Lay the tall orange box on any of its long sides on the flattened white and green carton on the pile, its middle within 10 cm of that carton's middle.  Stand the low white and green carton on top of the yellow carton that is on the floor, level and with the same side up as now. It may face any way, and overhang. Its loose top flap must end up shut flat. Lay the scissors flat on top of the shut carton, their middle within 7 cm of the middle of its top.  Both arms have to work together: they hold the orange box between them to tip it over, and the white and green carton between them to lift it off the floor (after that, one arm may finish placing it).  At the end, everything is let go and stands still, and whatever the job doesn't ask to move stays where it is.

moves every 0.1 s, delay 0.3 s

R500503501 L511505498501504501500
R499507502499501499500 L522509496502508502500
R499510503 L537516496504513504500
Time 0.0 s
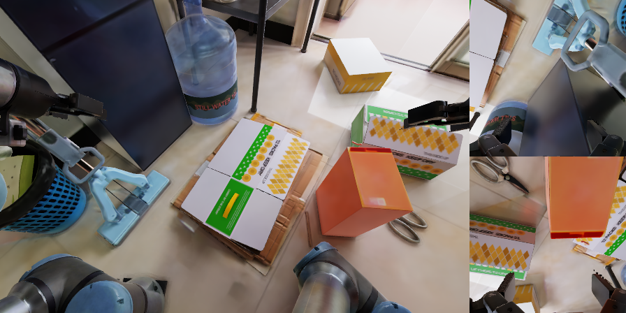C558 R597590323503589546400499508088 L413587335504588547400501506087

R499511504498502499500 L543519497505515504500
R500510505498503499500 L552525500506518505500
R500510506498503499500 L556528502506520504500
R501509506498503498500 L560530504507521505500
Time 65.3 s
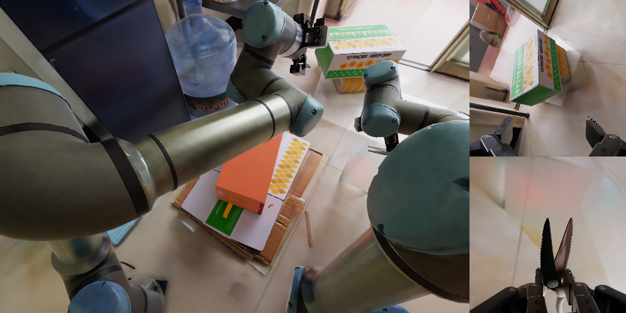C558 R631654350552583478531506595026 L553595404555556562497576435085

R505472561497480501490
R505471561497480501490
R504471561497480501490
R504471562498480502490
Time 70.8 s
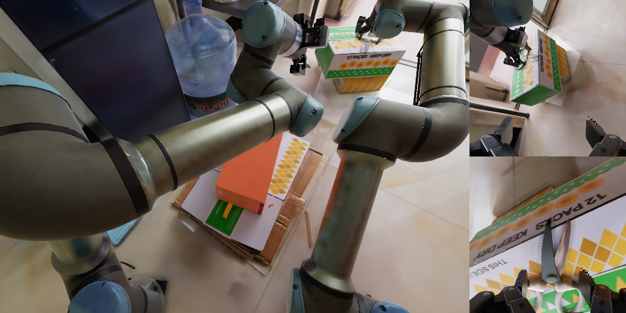C558 R634625468522587544411500545063 L553595404555556562497576435085

R489465463500500500511
R488464462500500500505
R488467462501500500509
R489469464
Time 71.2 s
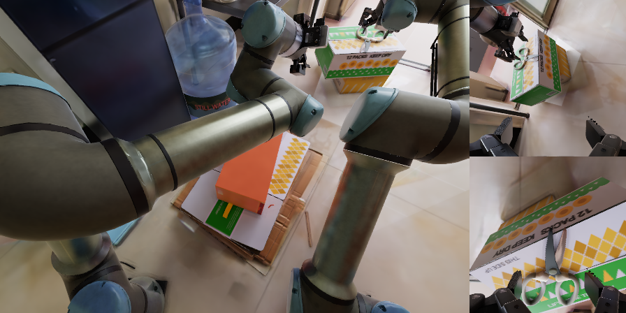C558 R631615458522587544411500545074 L553595404555556562497576435085

R491474468500500500507
R492477471
R493482475500500500505
R493484477
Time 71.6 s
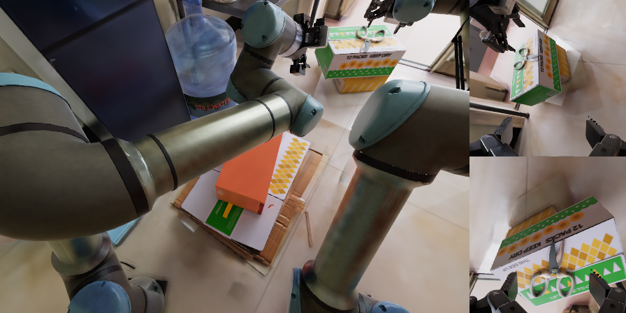C558 R627603445522587544411500545083 L553595404555556562497576435085

R496491487
R499496495
hold
hold
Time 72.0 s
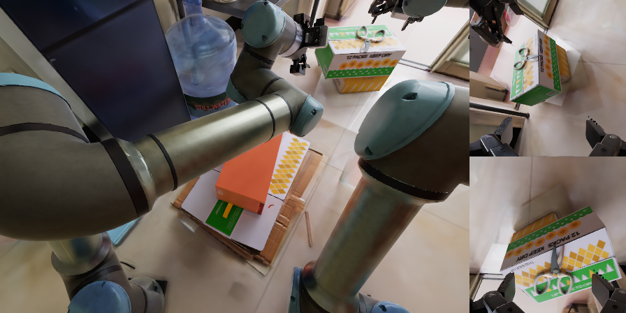C558 R624595435522587544411500545088 L553595404555556562497576435085

hold
hold
hold
hold
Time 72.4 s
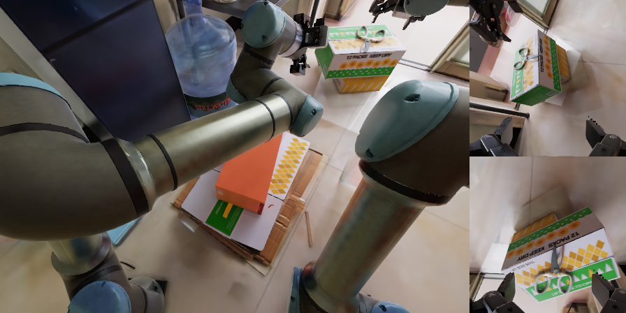C558 R624595435522587544411500545088 L553595404555556562497576435085

hold
hold
hold
hold
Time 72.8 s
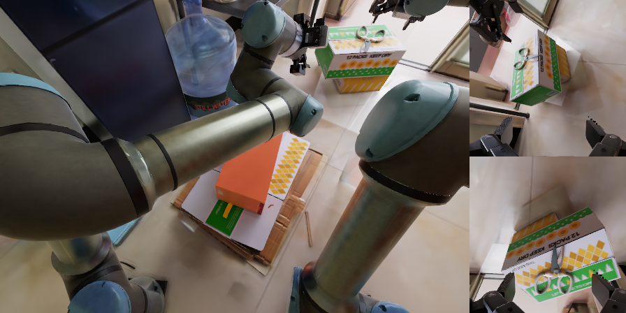C558 R624596435522587544411500545088 L553595404555556562497576435085

hold
hold
hold
hold
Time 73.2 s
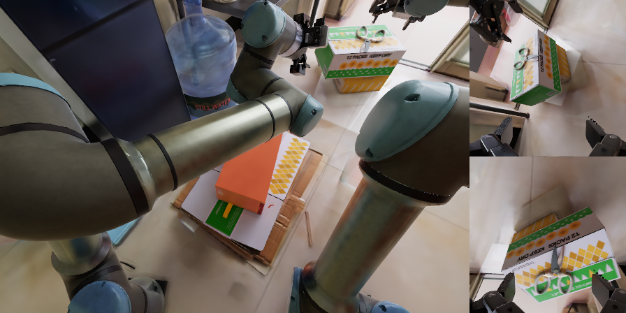C558 R624596435522587544411500545088 L553595404555556562497576435085

done
